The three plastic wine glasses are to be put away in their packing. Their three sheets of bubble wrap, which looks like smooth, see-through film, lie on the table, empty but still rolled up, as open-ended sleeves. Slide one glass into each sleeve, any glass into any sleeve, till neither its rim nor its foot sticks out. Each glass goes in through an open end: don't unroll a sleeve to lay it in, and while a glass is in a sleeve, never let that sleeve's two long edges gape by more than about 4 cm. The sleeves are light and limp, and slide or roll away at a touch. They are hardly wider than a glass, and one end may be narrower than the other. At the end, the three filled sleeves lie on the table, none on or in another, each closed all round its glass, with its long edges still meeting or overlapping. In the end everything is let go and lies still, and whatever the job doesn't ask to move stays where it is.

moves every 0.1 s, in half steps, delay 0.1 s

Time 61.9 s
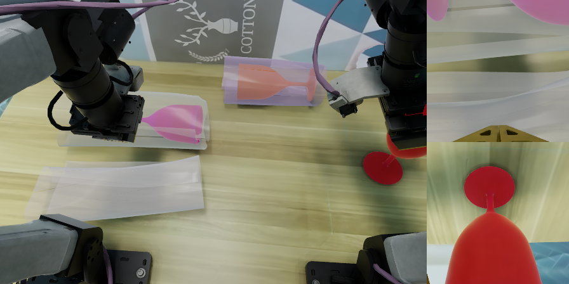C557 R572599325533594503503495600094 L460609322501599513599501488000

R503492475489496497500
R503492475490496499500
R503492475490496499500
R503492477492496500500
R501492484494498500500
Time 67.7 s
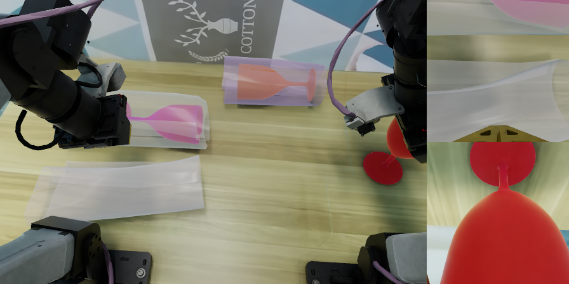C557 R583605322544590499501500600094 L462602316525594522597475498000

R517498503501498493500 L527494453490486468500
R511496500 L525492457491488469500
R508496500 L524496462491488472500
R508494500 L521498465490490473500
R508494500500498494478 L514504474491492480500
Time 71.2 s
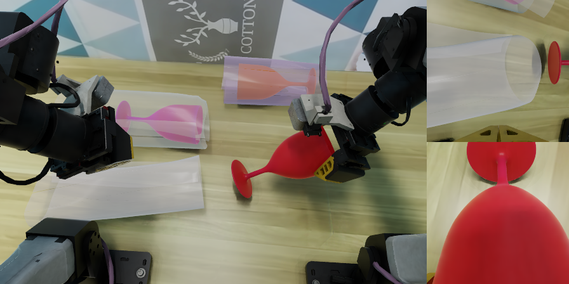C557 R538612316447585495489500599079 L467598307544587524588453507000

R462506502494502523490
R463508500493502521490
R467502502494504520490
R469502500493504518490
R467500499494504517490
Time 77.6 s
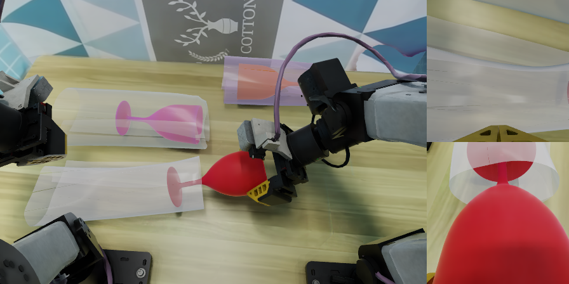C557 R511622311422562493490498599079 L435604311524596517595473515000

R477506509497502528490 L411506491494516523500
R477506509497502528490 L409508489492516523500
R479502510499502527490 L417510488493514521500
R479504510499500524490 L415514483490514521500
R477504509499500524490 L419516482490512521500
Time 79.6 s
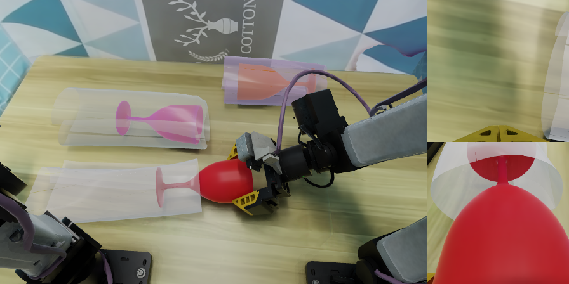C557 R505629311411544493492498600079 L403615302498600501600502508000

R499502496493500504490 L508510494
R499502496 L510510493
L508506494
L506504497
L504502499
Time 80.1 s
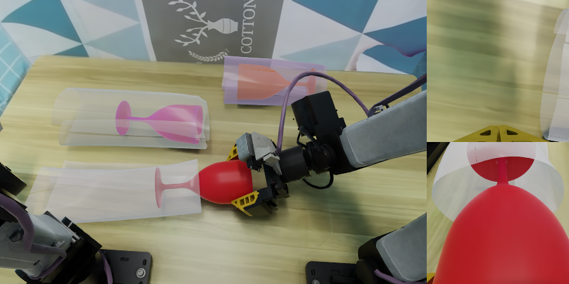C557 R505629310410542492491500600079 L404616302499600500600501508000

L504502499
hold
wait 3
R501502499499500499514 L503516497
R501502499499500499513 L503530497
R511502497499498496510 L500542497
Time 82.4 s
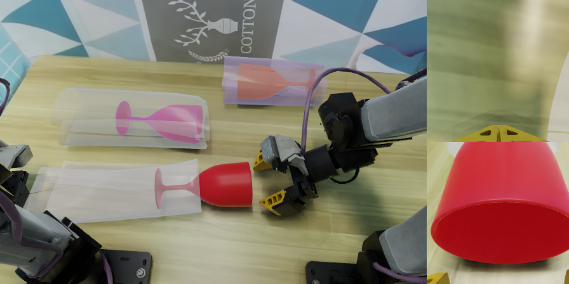C557 R518632310415552491492504600064 L408634299502600498600498507000

R499502516508500494479 L493494507503500506500
R496502516507500496486 L496496504
R489498514506500497478
R483496511504502496485
R466492517506502508483
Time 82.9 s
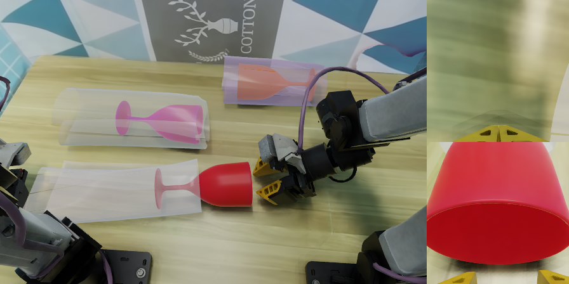C557 R516633311416553491492503600029 L407634300500600499600500508000

R453486527510506521490
R441482526510506527494
R431478522509504531500
R429474520510502530500
R434470522511502528500
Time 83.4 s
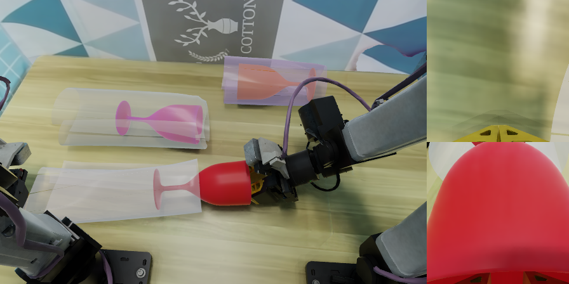C557 R507634309411545491492504600019 L407633300500600499600500508000

R436468522511502528500
R438466520513502527500
R438466520511502528500
R439464521514504528500
R439462521514504528500
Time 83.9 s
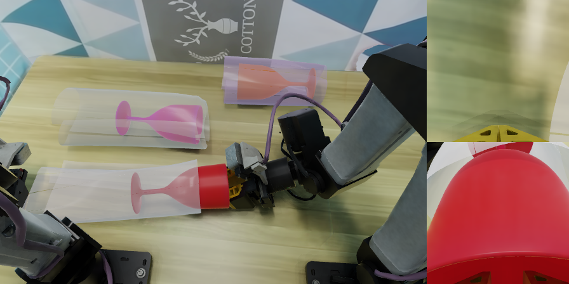C557 R497634308406533490491506599019 L407633300500600499600500508000

R438460520514504528500
R436470519513506518500
R442478519511508511500
R448484521511510506500
R462486527510510504500
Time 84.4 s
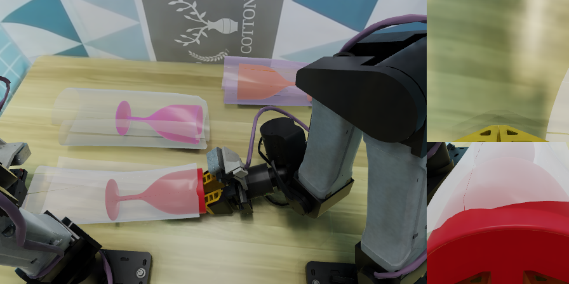C557 R487633305404526487488506599019 L407633300499600499600501508000

R466488528510510504500
R469490526510508504500
R468490521511506503500
R469490520511506503500
R470490519510506504500
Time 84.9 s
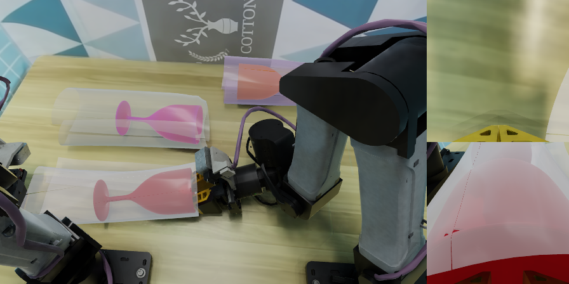C557 R483633306404526488489506599019 L406633300498600499600502508000

R469492517508506503500 L504500499
R469492517508504503500 L507502499
R475492517508504503500 L507502499
R483494517508506503500 L507502499
R489494517507506501500 L503500500
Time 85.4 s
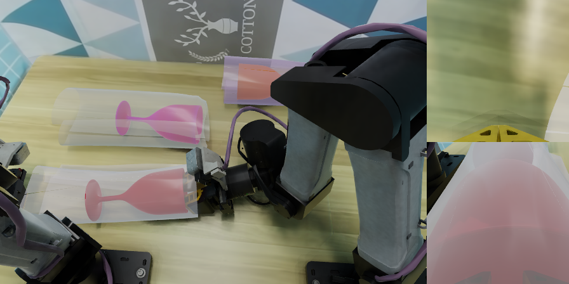C557 R480632305404526488489505599019 L406633300498600499600502508000

R489494517508506503500 L503502500
R489494517508506503500
R489494517508506503500
R490494516507506501500
R493494513506504503500
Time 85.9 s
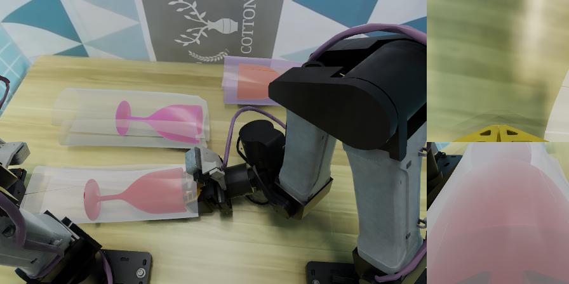C557 R479632306404526490490503599019 L407633300499600499600501507000

R494494509
R497496506
R499496501
R499496499
R499496499
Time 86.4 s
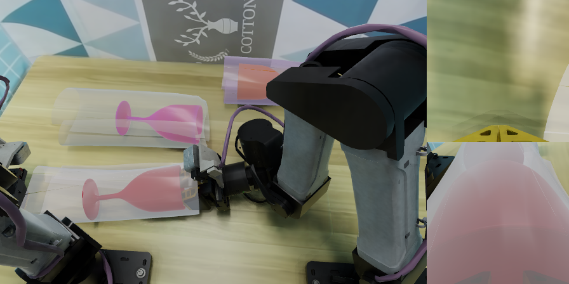C557 R478632308404526492492502600019 L407633300500600500600500507000

R500496497
R500496497
hold
hold
hold
hold
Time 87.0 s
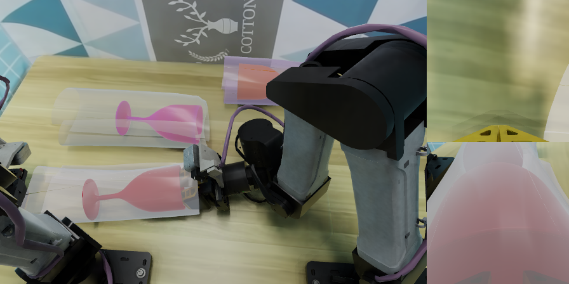C557 R478632308404525492492501600019 L407633300500600500600500507000

R518494496499496499500 L490492499
R537490491499494499500 L482484499
R565484488496492499500 L477460500
R583480487496490499500 L475438500
R569486484496490499500 L483442497
R568492477494490494500 L493436493506500500517
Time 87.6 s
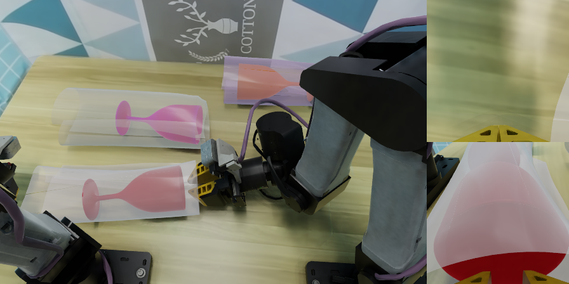C557 R489628309403525492492501600019 L403627301499600500600501507000

R572498473490490490500 L500430492508500500517
R575488476491496483514 L500418494516500501530
R572480481494500477514 L497414500518500501518
R541458479496500467522 L503420500521500498523
R518440482493498459514 L506426500521502498514
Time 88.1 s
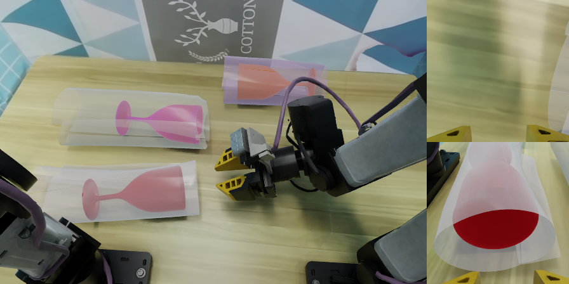C557 R500620310405532495493497600038 L401614300497600508600502508040

R506446483490500459509 L510444501518502499508
R507468482484500462500 L511458503516502499500
R514498477479502465500 L510470504511502500500
R514502480480502469500 L506476503508502500500
R511492486490500476500 L501476504508502503500
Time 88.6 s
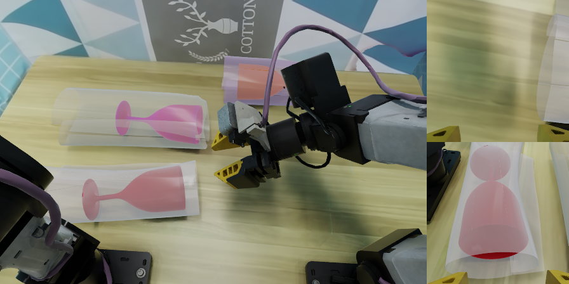C557 R498610310412547493492499600047 L402607300500599515600499507047

R507484490496500482500 L499476504508500503500
R507482493497500486500 L497478503507500504500
R507482493499500487500 L497478503509500506500
R506480494500500489500 L497480503509500506500
R503478494501498490500 L496478504509498506500
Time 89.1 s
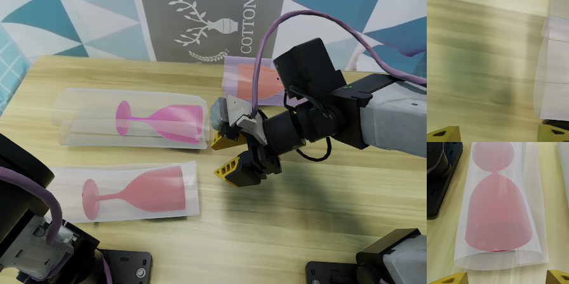C557 R498607310416554493492502600047 L402606300500599516600499507047

R503482494500498492500 L496480504507498504500
R506488494500498494500 L496482504506498506500
R508494494 L497484503504500504500
R507496493 L497486503504500504500
R506494494 L497486503504500504500
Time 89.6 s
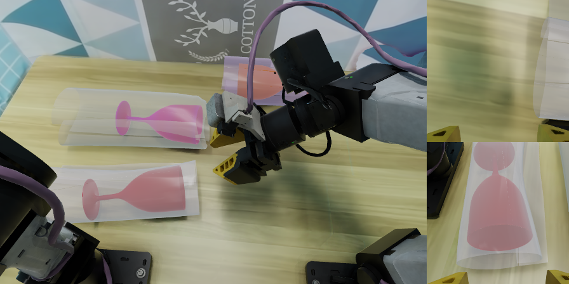C557 R498606310417556492492502600047 L402605300500599517600499507047

R506492497 L497488503504498504500
R504492499 L497492503
R503492500 L499496501
R503496500
hold
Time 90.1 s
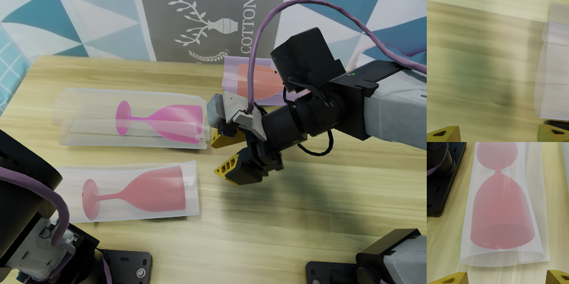C557 R498605309418557491491502600047 L402603300498598519600501507047

hold
hold
hold
hold
hold
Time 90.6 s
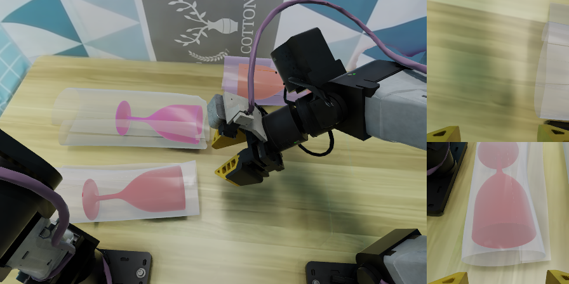C557 R498605309418557491491502600047 L402603300498598519600501507047

hold
hold
hold
hold
hold
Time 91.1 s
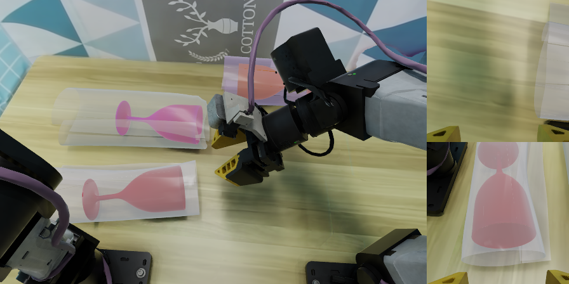C557 R498605309418557491491502600047 L402603300498598519600501507047

hold
hold
hold
hold
hold
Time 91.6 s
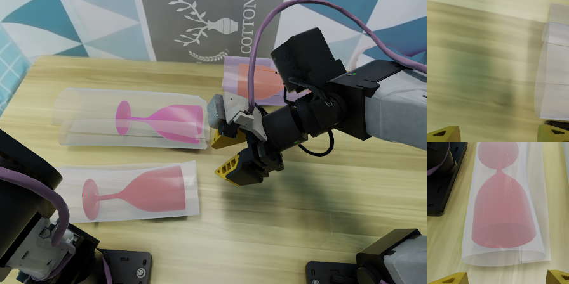C557 R498605309418557491491502600047 L402603300498598519600501507047

done
